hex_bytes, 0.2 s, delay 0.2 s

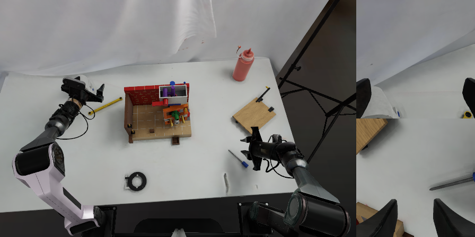R 265 854 275, -34 85 40, 5 44 -90, 39. L -377 767 525, 16 35 92, 95 19 -24, 98. Camera 940, -1 91 42, 100 1 0

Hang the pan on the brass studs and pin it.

8238857B17EC7C392E9BF6FF71883688F773731023
